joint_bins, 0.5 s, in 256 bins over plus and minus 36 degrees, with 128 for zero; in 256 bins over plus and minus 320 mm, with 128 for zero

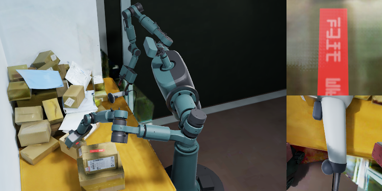R joints 57 43 51 115 -81 -39 1, 409 -535 82, 42 18 -89, 39 -92 0, 86. L joints -39 89 43 -75 -108 27 -24, 739 65 114, 35 -35 -87, -70 -72 1, 74. Base. Head 0 72. Camera 542 1433 1350, -12 -82 -56, -99 14 0

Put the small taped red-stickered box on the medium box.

128 128 128 128 128 128 128 255 105 121 127 112 118 138 106 190 128 128 128 128 128
